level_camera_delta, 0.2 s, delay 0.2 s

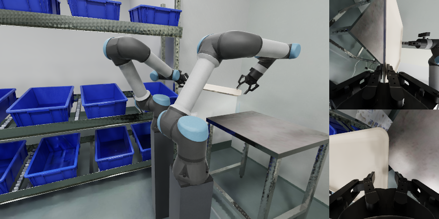R 547 180 1108, -46 85 24, 77 52 -38, 50. L 198 156 1213, 81 44 -39, 40 -90 -18, 10. Camera 445, 0 28 96, 100 0 0

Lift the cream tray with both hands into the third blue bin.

R537449449500500500501 L492498503501500500490
